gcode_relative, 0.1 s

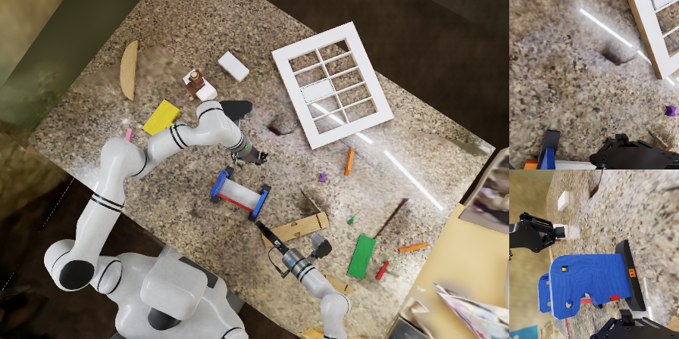R 261 -94 58, 24 83 -50, -13 -49 -86, 2. L 425 -1 105, 1 -35 -94, 35 -88 33, 3. Camera 292 -54 1163, 10 5 -99, 48 -88 1

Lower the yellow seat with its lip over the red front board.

T1 G91 G1 X-0.3 Y-0.4 Z0.2 A0.0 B0.0 C0.0 S3.9
T2 G91 G1 X3.4 Y10.6 Z0.2 A0.6 B0.5 C2.1 S3.9
